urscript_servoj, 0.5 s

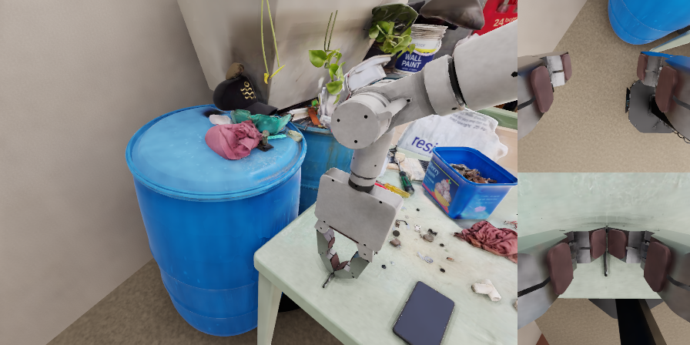R joints 38 91 128 84 143 -56 -87, 444 -200 7, 1 -1 -100, -71 -70 0, 13. L joints -80 22 18 -103 55 -124 136, 267 511 272, 30 -2 -96, 0 -100 2, 102. Torso joints 24. Base. Camera 56 -1 578, 83 0 -56, 0 -100 0
servoj([0.6625, 1.5865, 2.2418, 1.4739, 2.5000, -0.9705, -1.5258]) # right
rq_move(223) # right
servoj([-1.4037, 0.3798, 0.3103, -1.7911, 0.9513, -2.1559, 2.3675]) # left
rq_move(0) # left
set_torso([0.024])
set_base([0.000, 0.000, 0.0000])

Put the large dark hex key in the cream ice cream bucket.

servoj([0.6524, 1.5871, 2.2541, 1.4634, 2.4953, -0.9711, -1.5043]) # right
rq_move(224) # right
set_base([0.000, 0.000, 0.0003])
